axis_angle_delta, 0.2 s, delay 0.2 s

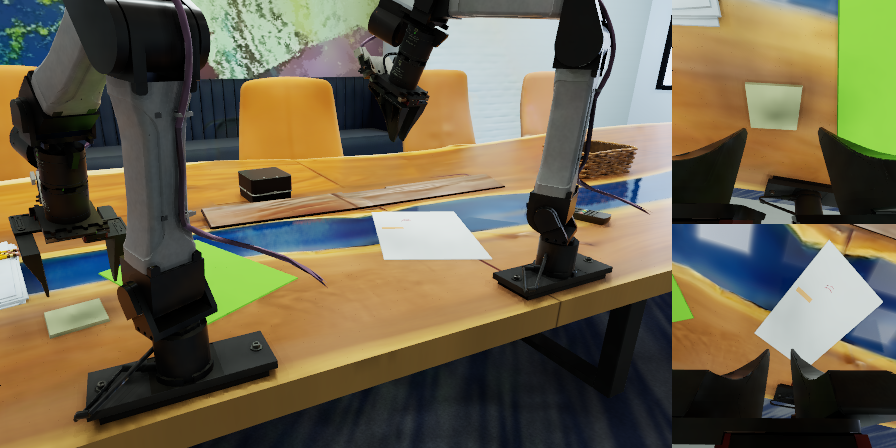R 290 -162 229, 41 13 -90, 26 -97 -2, 25. L 227 423 62, 24 9 -97, 24 -97 -4, 86. Camera -490 343 363, 85 -40 -33, -43 -90 0

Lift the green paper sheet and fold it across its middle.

right position: 1.0 13.0 -6.0; rotation: 0.05 0.47 0.88 3.7
left position: 1.6 -4.2 1.5; rotation: 0.19 -0.94 0.30 20.7; gripper: 8.6
